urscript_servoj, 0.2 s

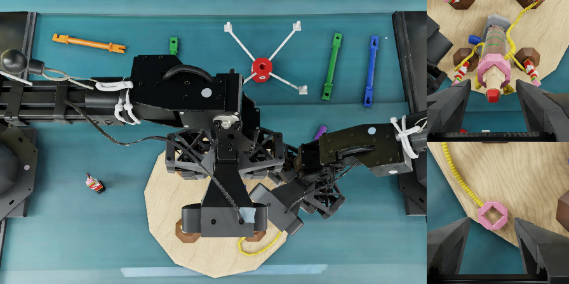R joints 4 3 38 12 41 -50, -49 -140 41, -13 12 -98, 70 71 0, 41. L joints -2 24 -29 -9 95 85, -47 -7 224, -15 1 -99, 0 100 1, 41. Camera -160 12 775, 28 -1 -96, 0 -100 1
servoj([0.0755, 0.0556, 0.6620, 0.2125, 0.7194, -0.8734]) # right
rq_move(104) # right
servoj([-0.0381, 0.4115, -0.5098, -0.1511, 1.6662, 1.4894]) # left
rq_move(104) # left

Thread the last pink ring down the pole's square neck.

servoj([0.0735, 0.0881, 0.6779, 0.2237, 0.6738, -0.8911]) # right
rq_move(102) # right
servoj([-0.0347, 0.4202, -0.5608, -0.1523, 1.7096, 1.4858]) # left
rq_move(100) # left
